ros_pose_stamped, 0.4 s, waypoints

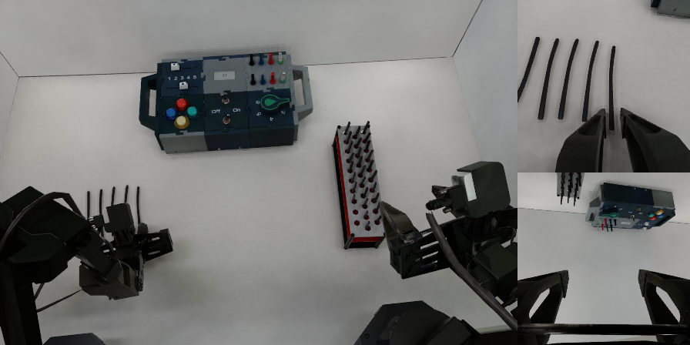R 168 -247 385, 79 22 -57, -23 97 6, 71. L 299 208 26, 73 9 -67, 13 -99 0, 13. Camera -31 -39 931, 43 -2 -90, -9 -100 -2
right_pose: {position: {x: 0.1677, y: -0.2471, z: 0.3854}, orientation: {x: -0.089, y: 0.882, z: 0.080, w: 0.456}}
right_gripper: {position: 0.0712}
left_pose: {position: {x: 0.2991, y: 0.2075, z: 0.0263}, orientation: {x: -0.913, y: -0.059, z: -0.404, w: 0.024}}
left_gripper: {position: 0.0132}

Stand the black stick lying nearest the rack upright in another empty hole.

right_pose: {position: {x: 0.1676, y: -0.2471, z: 0.3856}, orientation: {x: -0.089, y: 0.882, z: 0.081, w: 0.456}}
left_pose: {position: {x: 0.2982, y: 0.2065, z: 0.0124}, orientation: {x: -0.913, y: -0.058, z: -0.404, w: 0.024}}
left_gripper: {position: 0.0143}
